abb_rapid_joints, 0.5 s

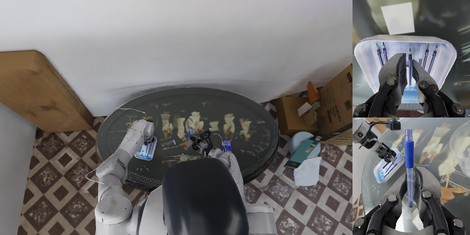R joints -97 -78 81 -92 -49 -32 34, 431 -38 153, 57 78 -27, 60 -62 -51, 8. L joints 52 -73 -36 -50 38 13 -69, 452 225 20, 0 -1 -100, -11 -99 1, 6. Camera 19 53 1379, 41 0 -91, 3 -100 2
T_ROB_R: MoveAbsJ [-97.1,-78.3,80.9,-91.7,-49.1,-31.9,33.7], vmax, fine, tool0;
T_ROB_R: g_MoveTo 7.7;
T_ROB_L: MoveAbsJ [51.6,-72.7,-36.5,-49.7,37.6,13.5,-69.2], vmax, fine, tool0;
T_ROB_L: g_MoveTo 5.8;

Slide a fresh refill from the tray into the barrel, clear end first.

T_ROB_R: g_MoveTo 0.0;
T_ROB_L: MoveAbsJ [51.7,-71.0,-36.7,-53.5,37.5,14.8,-71.2], vmax, fine, tool0;
T_ROB_L: g_MoveTo 0.0;
